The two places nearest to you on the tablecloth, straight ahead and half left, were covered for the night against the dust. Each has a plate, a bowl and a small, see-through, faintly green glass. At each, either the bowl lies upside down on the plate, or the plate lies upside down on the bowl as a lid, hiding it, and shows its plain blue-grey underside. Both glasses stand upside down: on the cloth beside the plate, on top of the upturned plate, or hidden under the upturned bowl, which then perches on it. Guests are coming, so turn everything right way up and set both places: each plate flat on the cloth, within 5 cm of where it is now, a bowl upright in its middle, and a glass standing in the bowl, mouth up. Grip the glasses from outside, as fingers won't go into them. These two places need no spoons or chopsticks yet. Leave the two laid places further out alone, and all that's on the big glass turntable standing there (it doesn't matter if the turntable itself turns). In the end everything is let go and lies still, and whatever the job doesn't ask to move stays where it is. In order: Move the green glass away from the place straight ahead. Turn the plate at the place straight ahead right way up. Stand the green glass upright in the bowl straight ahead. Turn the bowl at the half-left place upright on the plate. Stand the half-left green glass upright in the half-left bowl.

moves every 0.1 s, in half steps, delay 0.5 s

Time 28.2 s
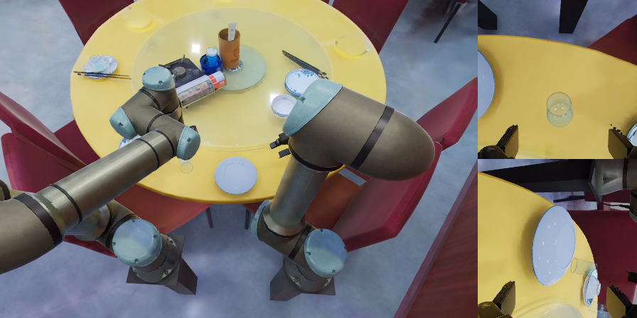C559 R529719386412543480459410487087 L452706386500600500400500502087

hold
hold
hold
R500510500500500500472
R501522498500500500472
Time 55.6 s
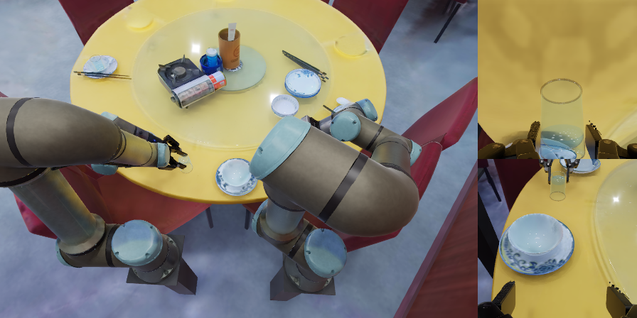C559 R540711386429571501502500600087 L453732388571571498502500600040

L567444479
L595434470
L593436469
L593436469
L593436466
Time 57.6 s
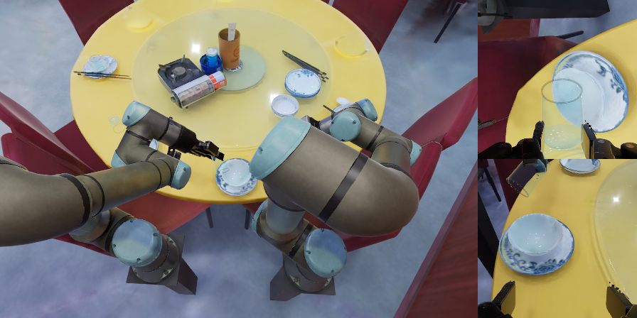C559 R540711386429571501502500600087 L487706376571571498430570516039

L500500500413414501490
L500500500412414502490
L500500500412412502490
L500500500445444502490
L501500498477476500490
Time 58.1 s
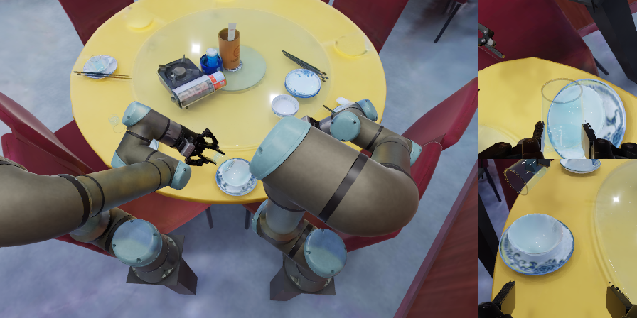C559 R540711386429571501502500600087 L487706376571570499451548427039

hold
hold
hold
hold
R478490498
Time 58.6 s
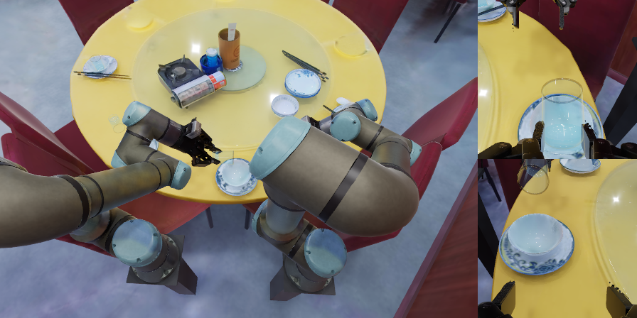C559 R540711386429571501502500600087 L487706376571571499498500400039

R425466492500502497500
R358438477
R318420457
R325422442500498503500
R374442447
R439472470
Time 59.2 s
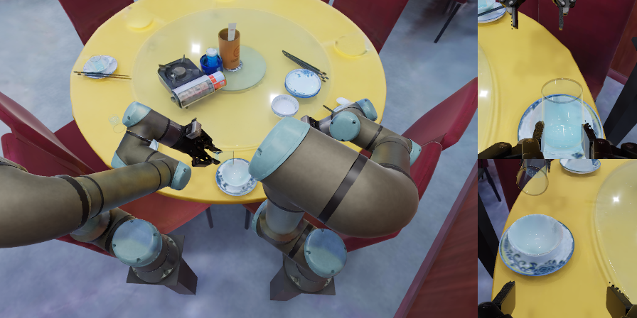C559 R536709386430571501502500600087 L487706376571571499498500400039

R483494492
hold
hold
hold
hold
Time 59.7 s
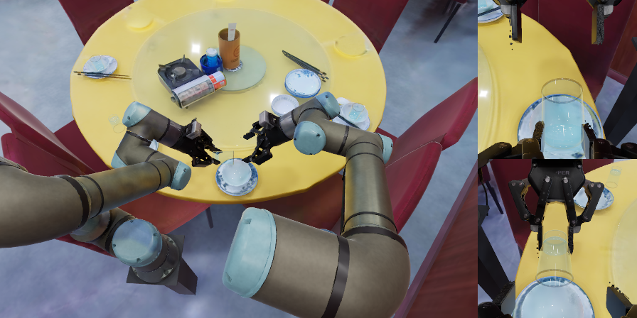C559 R505694376429571501502500600087 L487706376571571499498500400039

R491508498499500502492
R484516498499500502492
R478522498499500502493
R478524498
R478524498
R477522497
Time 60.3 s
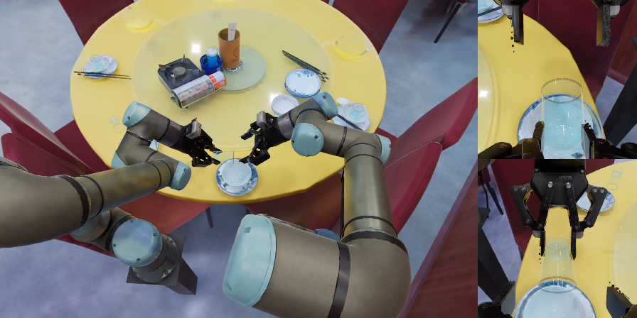C559 R504695376429571501502500600087 L487706376571571499498500400039

R477522500
R477522500
R477524500
R477522500
R483518499
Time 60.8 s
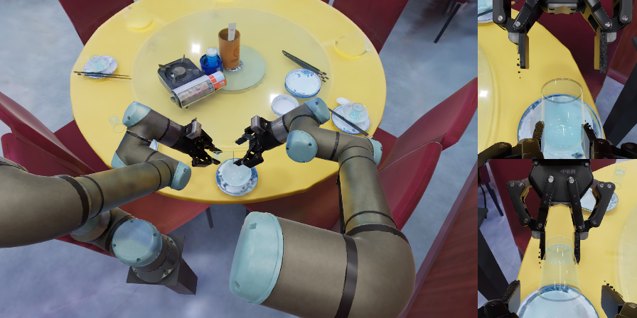C559 R499700375429570501502500600079 L487706376571571499498500400039

R487512500
R493506499
R494504501
R497502500500500500460
R498502499500500500460
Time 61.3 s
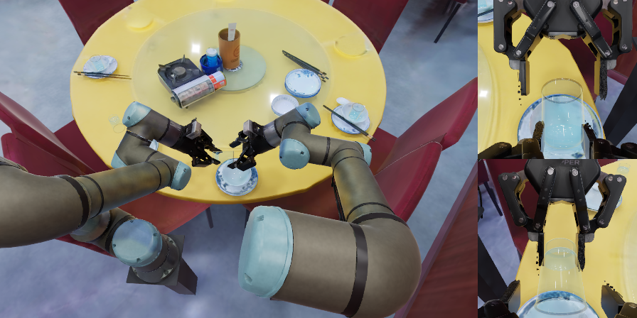C559 R494705375429570501502500600079 L487706376571571499498500400039

R500500500500500500460
R500500500502500501460
R500500500502500501460
R500500500500500500460
R500500500500500500460 L499500502500500500533
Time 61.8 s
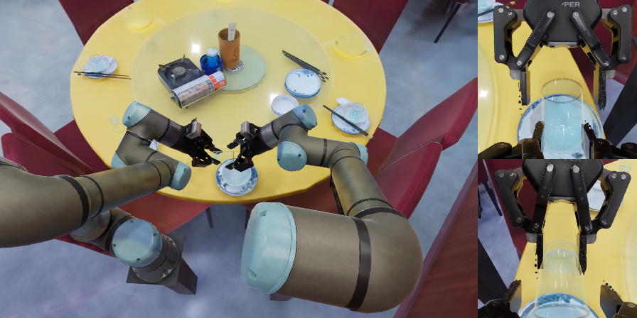C559 R493706375429570501502501600060 L487706376571571499498500400039

L500498500500500500533
L500498500500500500533
L502498501500500500526
R507486501 L485484503500500500529
R516474500 L469468504500500500516
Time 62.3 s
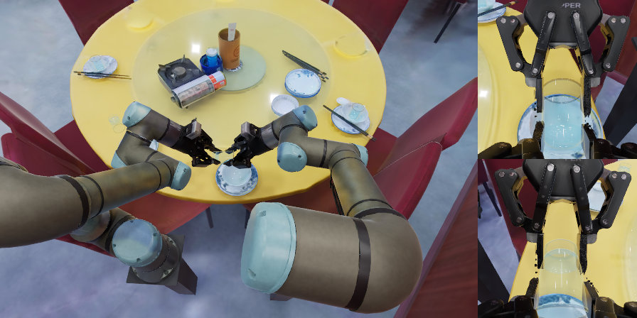C559 R493706375429570501502500600045 L487706376571571499498500400039

R522464502 L458454502500500500515
R522466502 L458456502
R523464503 L458456502
R524464501 L458456502
R516476502532468497490 L473470502534532499500
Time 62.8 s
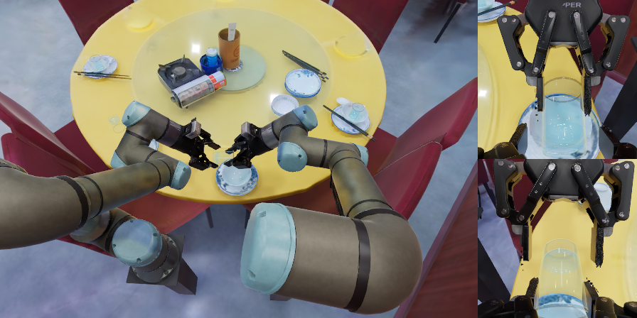C559 R495704375428570501502500600045 L484703376571571498498500400086

R507490501565438498490 L489486501567566499500
R500500500588414498490 L500498500591590497500
R500500500590414499490 L500498500591590497500
R499500502588412498490 L500498500591590497500
R500500500588412498490 L500500500590590499500
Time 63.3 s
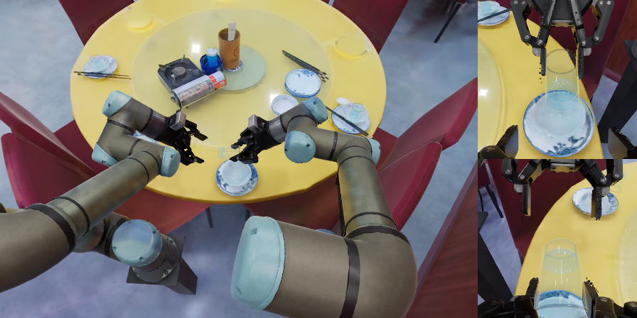C559 R499697375429570501492490599045 L476695376571571499487510401087

R500498500588414498490 L500502500590590499500
R502498501588414498490 L500500500590590499500
R500498500588414498490 L500498500591590497500
R500500500588412498490 L500498500591590497500
R500500500588414498490 L499498502591590497500
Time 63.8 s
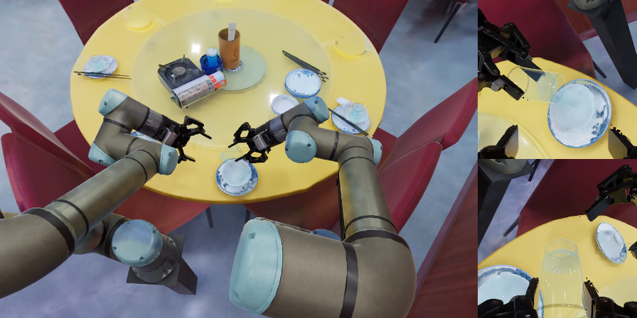C559 R499697375429570501437436544045 L476695376571571499434565462087

R500500500588414498490 L499500502590590499500
R500500500588414498490 L499498502557556499500
R502500501588412498490 L500498500524524498500
R502500501587412499490
R500500500587414499490
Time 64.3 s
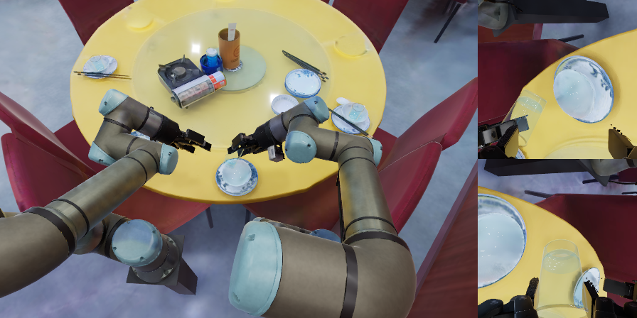C559 R499697375429570501436436458045 L476695376571571499439562550087

R499498502556446500490
R499498502526478500490
hold
hold
hold
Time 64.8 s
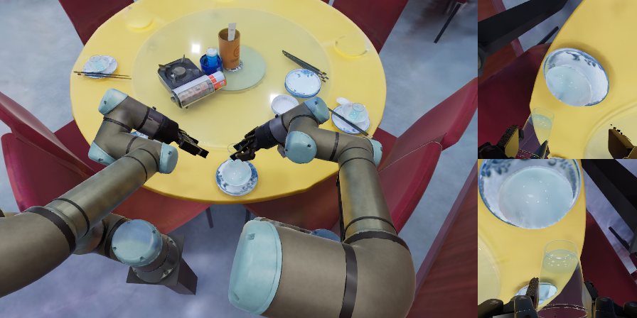C559 R499697375429570501488489401045 L476695376571570498456546577087

hold
R503526502
R508578506
R510624503498500499490
R508614496
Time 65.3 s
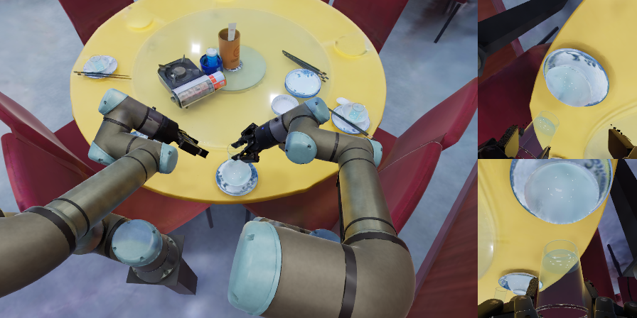C559 R499697375429570502498500400045 L475695376571570498456546577087

R503562492
R502518497
hold
hold
hold
hold
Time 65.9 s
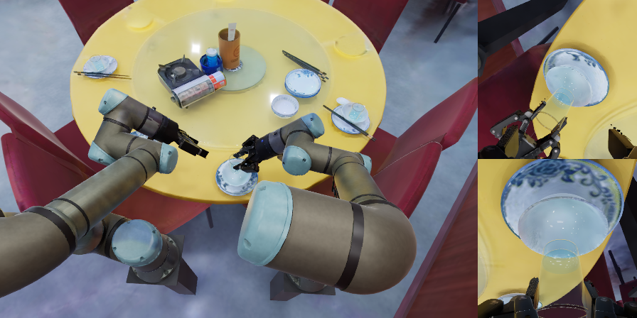C559 R500716375429570502498500400045 L475695376571570498456546577087

R500512500
R501522498
R501532498
R501532498
R500532500
R500532500
R500532500
R498532499
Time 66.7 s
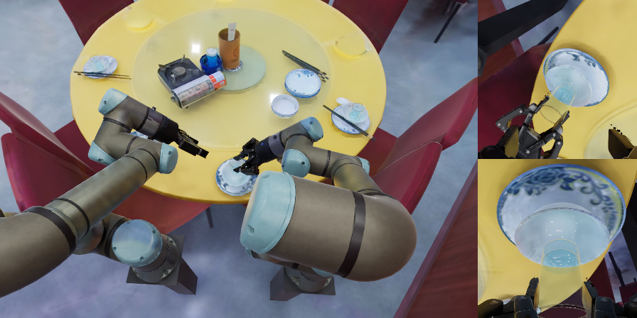C559 R501719375429571502498500400045 L475695376571570498456546577087

R498524499
R498518499
R500510500
R500506500
R500502500
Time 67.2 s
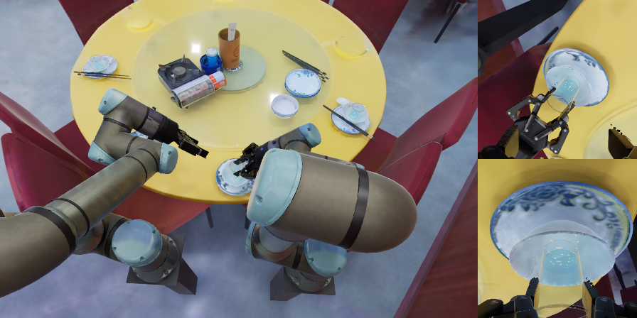C559 R501726375429571502498500400045 L475695376571570498456546577087

R500502500
R500502500500500500524
R501502498500500500524
R501500498500500500524
R500500500500500500517
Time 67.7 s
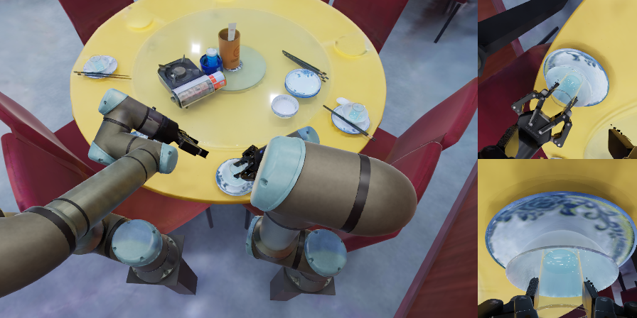C559 R501729375429571501498500400045 L475695376571570498456546577087

R531466499501500498521
R562436498501500498518
R588410501501500498518
R588412501500500500506
R557442502
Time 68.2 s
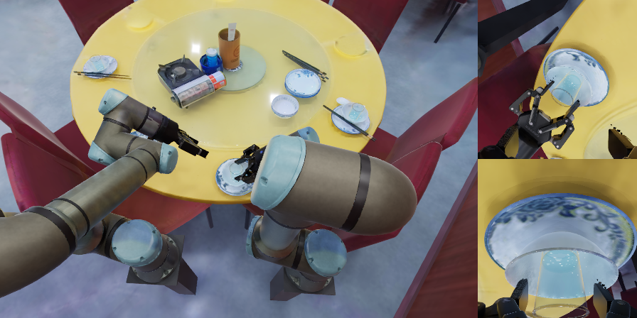C559 R501729375429570501498500400069 L475695376571570498456546577087

R524474501
hold
hold
hold
hold
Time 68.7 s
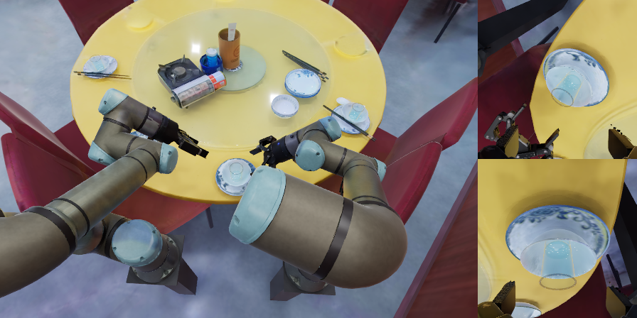C559 R517713375429571502497500400087 L475695376571570498456546577087

L493506509499498504500
L468522534499490514500
L433540567498482529500
L392558593496474540500
L356568606495468549500
L322574607491466557500
L300570597489466560500
L289562578484468559500
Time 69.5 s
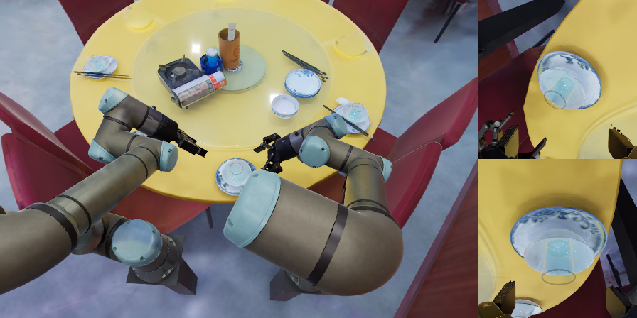C559 R516713375429571502498500400087 L470698381565576501448543574087

L295552558485472555500
L317538539486476547500
L353526525489482537500
L406514513493488522500
L458506505495496509500
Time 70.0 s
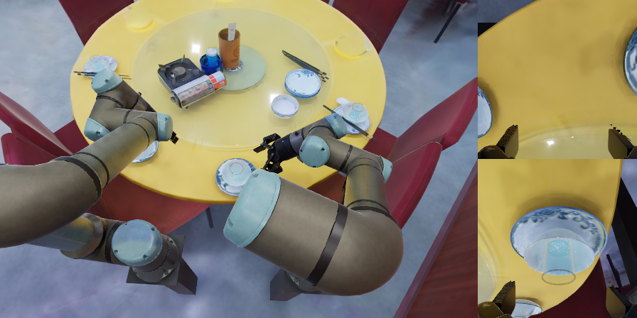C559 R516713375429571502498500400087 L431714403526596506418518554087

L489500501
hold
hold
hold
hold
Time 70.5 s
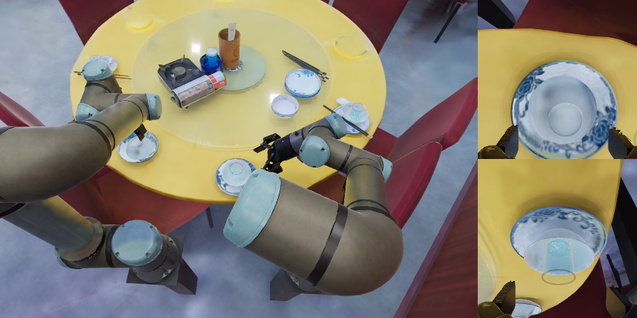C559 R516713375429571502498500400087 L401720409500600500409500542087

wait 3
L502526504
L501572506
L502592504
L501562498
L501520498
hold
hold
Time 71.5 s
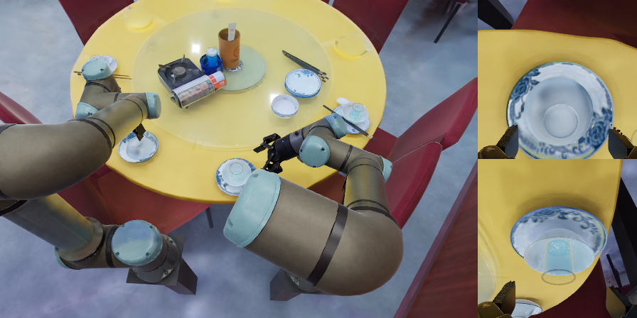C559 R516713375429571502498500400087 L401727410500600500410500543087

hold
L501500498500500500460
L501500498500500500460
L501500498500500500460
L500500500502500501460
L500500500502500501460
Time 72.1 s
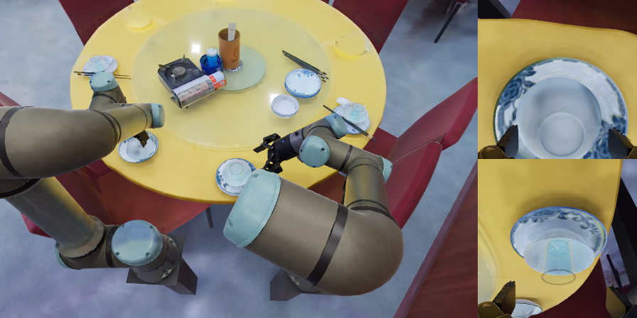C559 R516713375429571502498500400087 L401732410500600500410500543087

L500500500500500500460
L500498500500500500460
L500498500500500500460
L499496502
L499496502
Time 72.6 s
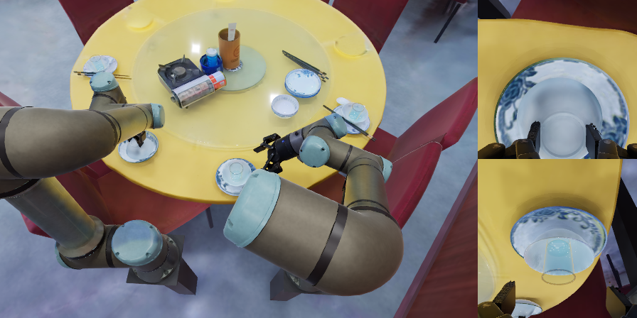C559 R516713375429571502498500400087 L401732410500600500410500543047

L500488500
L499480502
L499482502
L498490503
hold
hold
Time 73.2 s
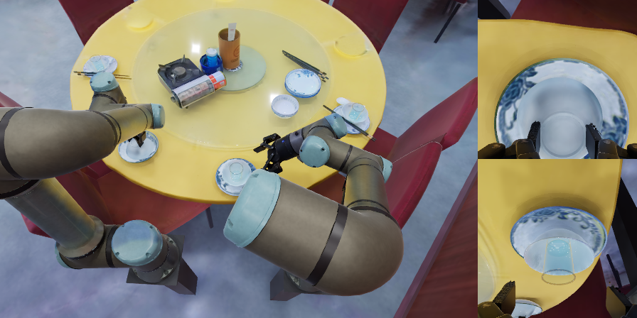C559 R516713375429571502498500400087 L402732409500600500410500543047

hold
L499476502
L500454500
L503450500494500485490
L507464498485500470490
L512474497481500460490
L518474494481500460490
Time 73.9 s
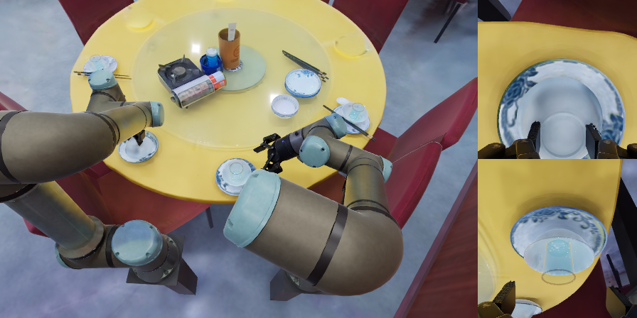C559 R516713375429571502498500400087 L401729409500600500410500543047

L522472492482500458490
L525472491479500458490
L529470489479500458490
L531470489481500460490
L534468489481498460490
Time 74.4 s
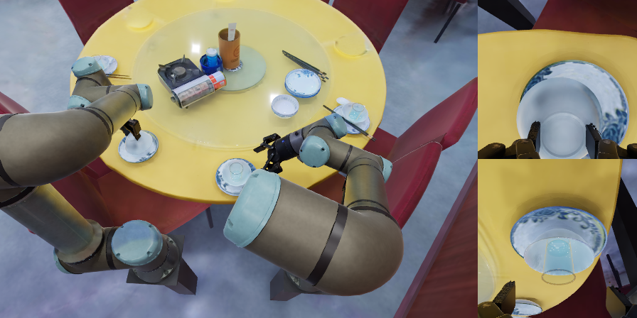C559 R516713375429571502498500400087 L403720409520597490412523542047

L534470489481500460490
L534468489481500460490
L533468487482500458490
L534466489481498460490
L531468489481500460490
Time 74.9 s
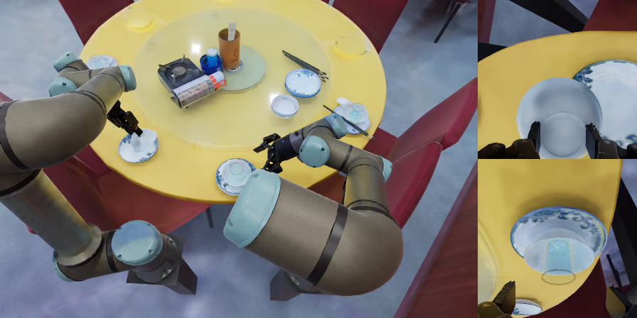C559 R516713375429571502498500400087 L410713406550583476425556535047

L530468491481500460490
L527468491482500458490
L523466493481500460490
L519468495481500460490
L512468497481500460490
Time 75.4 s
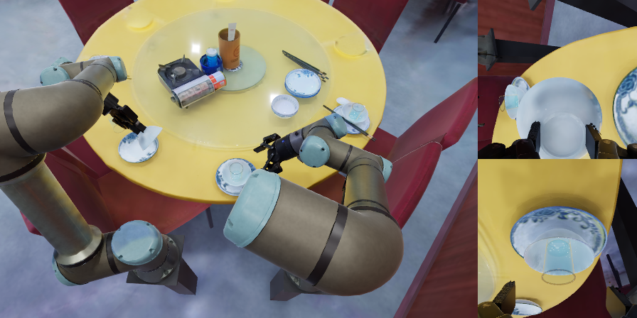C559 R516713375429571502498500400087 L418705403573558465447581525047

L510470497479498458490
L504480498488500473490
L502494501494500488490
hold
hold
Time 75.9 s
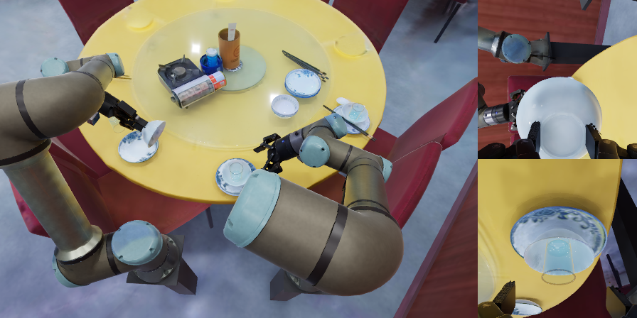C559 R516713375429571502498500400087 L423697401587526459476596511047

hold
hold
hold
hold
hold
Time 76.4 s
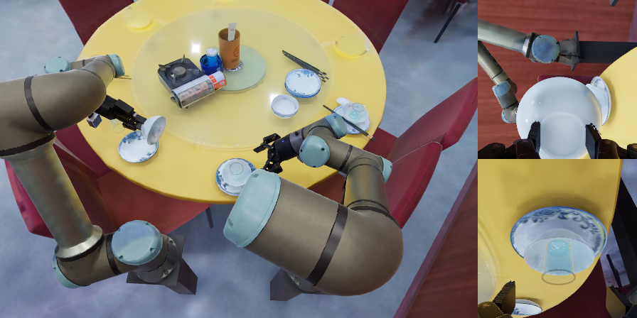C559 R516713375429571502498500400087 L423694401590514458488599506047

R500500503501498498500
R498500509504496498500
R496502518509494495500
R492502527515492494500
R487502536519490492500
R481500544523488490500
R475496551527486488500
R466492557530484488500
R456488560534482489500
R445482561537480491500
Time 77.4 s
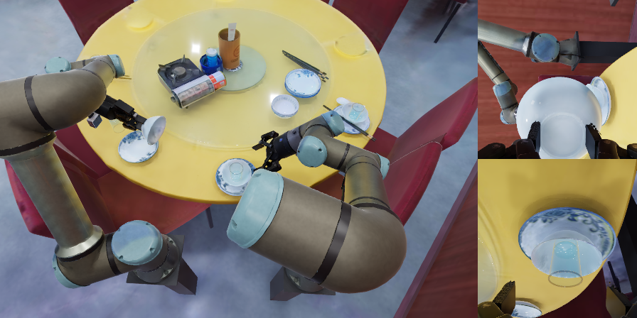C559 R515713379432573504503508400087 L423695401590514458488599506047

R435476561540480491500
R424468558541480494500
R415462550542478495500
R405456543545476497500
R397452534546476500500
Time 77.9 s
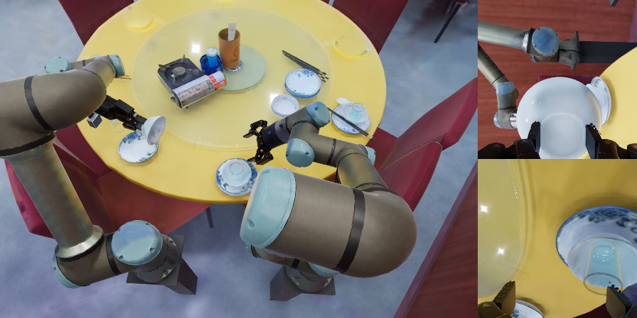C559 R507712391438577514517531406087 L423695401590514458488599506047

R392448522544478502500
R390444511542478505500
R389442499541478506500
R392442489539478508500
R395442479538478510500
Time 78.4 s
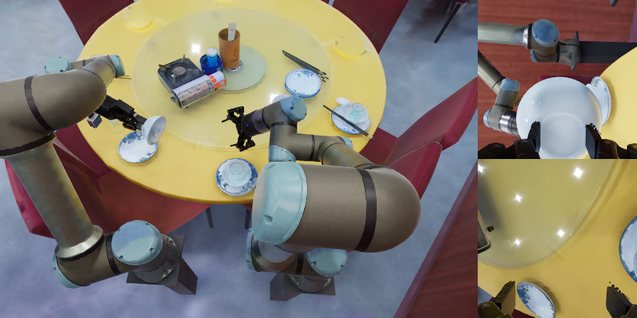C559 R487703402437572529534559427087 L423695401590514458488599506047

R404444470535480510500
R412450467530482511500
R424454464525484510500
R437462466523486510500
R451468469519488508500
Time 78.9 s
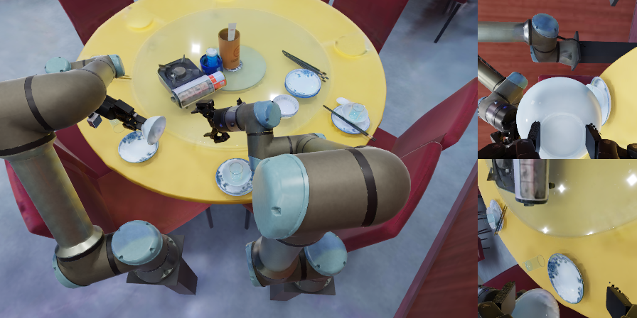C559 R463690402428557539540580456087 L423695401590514458488599506047

R463478476513492505500
R475484486508494503500
R491494495
hold
hold
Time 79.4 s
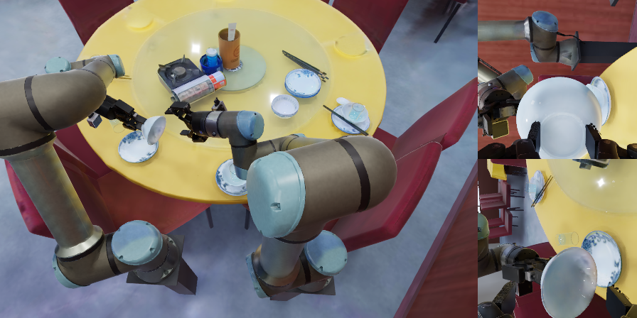C559 R446680394419543539538590479087 L423695401590514458488599506047

hold
hold
R492504504500500500460
R481508508500500500460
R476510512500502500460
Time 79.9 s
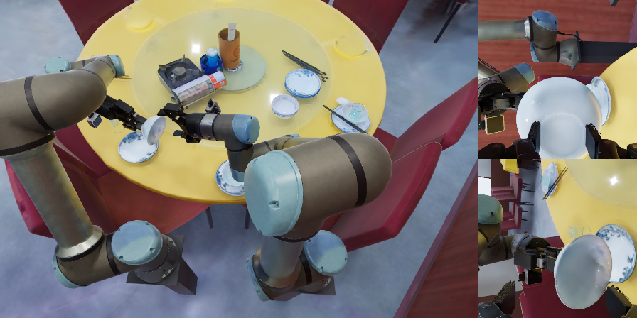C559 R443678392417541539537591483087 L423695401590514458488599506047

R476510512500502500473
R476510512500502500489
R476510512500500500495
R476510512
R476510512
R476510512
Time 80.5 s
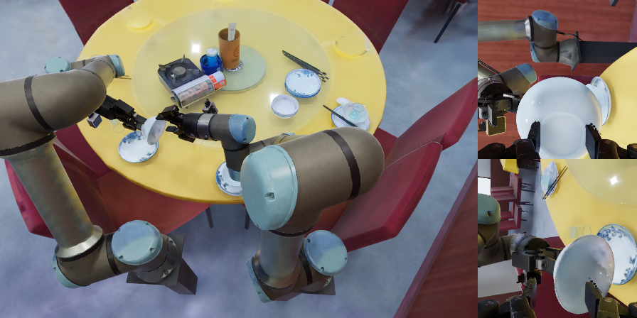C559 R439680394418541539537591482042 L423695401590514458488599506047

R476510512
R481508511
R485506509
R492502504
R493502502
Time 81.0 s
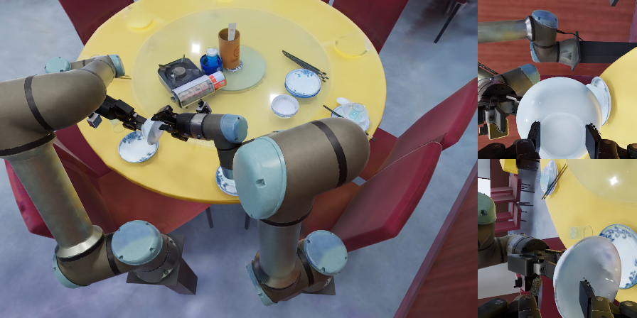C559 R435683396418541539537591482040 L423695401590514458488599506047

R496500502500500500460
R498500503500500500460
R499498502500500500462
R499498502500500500480
R500502500500500500492
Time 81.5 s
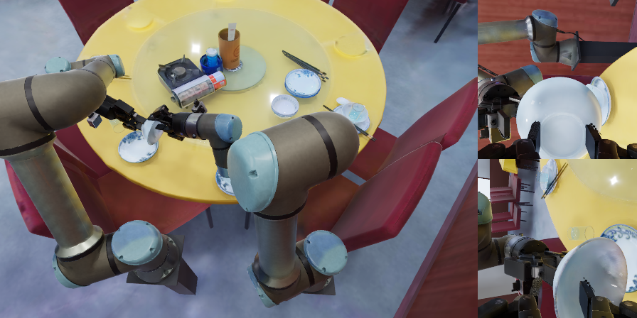C559 R432684397418541539537591482040 L423695401590514458488599506047

R500500500500500500492
R500500500500500500492 L500498497500500500518
L500498497500500500518
L500498497500500500518
L500498500500500500515
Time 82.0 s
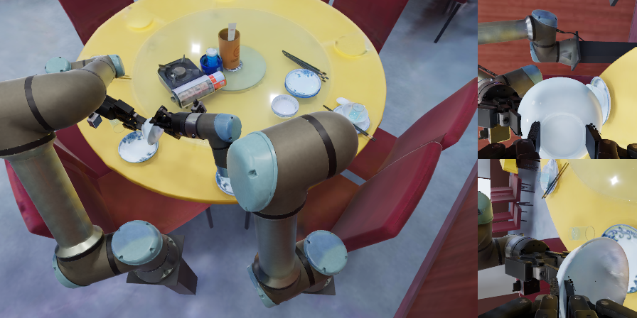C559 R431684398418541539537591482007 L423695402590514458488599506047

R516486492 L485484506500500500523
R532472485 L469472514500500500522
R546462477 L457464520502500501521
R544462479 L458466521500500500508
R546462477 L458464521
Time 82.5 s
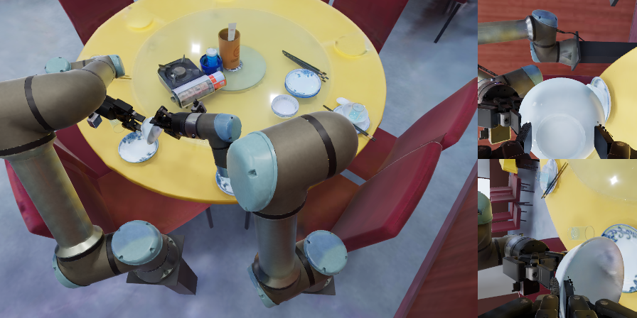C559 R432684397418541539537591482007 L423694401590513458488599506065

R544462479 L458464521
R530474485464520517493 L473478512539506482500
R512488494427538535493 L488492506580512463500
R500498500398552550493 L498502499611516449500
R500498500399550548493 L500502500609516448500
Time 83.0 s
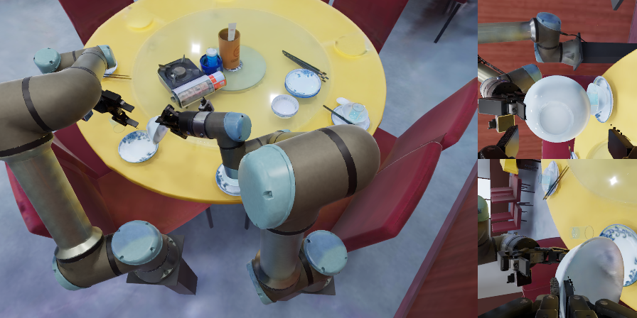C559 R440677394418541539537591482007 L415687405590514458488599506087

R500500500398550550493 L500502500609518448500
R500502500398550550493 L500500500609518448500
R500498500399550548493 L500502500570512469500
R500500500399550548493 L500502500530504488500
R500500500399550548493
